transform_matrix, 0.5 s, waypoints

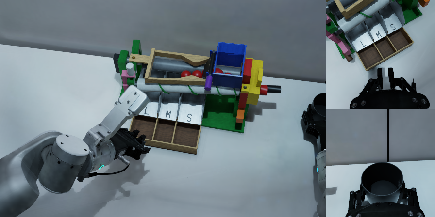R 706 -310 42, 97 1 -25, 1 -100 -1, 60. L 534 108 127, 61 -34 -72, -49 -87 0, 11. Camera 103 -15 1043, 48 8 -87, 15 -99 0
right matrix: 0.254 0.006 0.967 0.706 -0.008 -1.000 0.008 -0.310 0.967 -0.010 -0.254 0.042; gripper: 0.060
left matrix: 0.622 -0.492 0.609 0.534 -0.354 -0.871 -0.341 0.108 0.698 -0.003 -0.716 0.127; gripper: 0.011

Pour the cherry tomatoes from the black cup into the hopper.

right matrix: 0.262 0.006 0.965 0.706 -0.008 -1.000 0.008 -0.310 0.965 -0.010 -0.262 0.029; gripper: 0.019
left matrix: 0.622 -0.492 0.609 0.534 -0.354 -0.871 -0.341 0.108 0.698 -0.004 -0.716 0.127
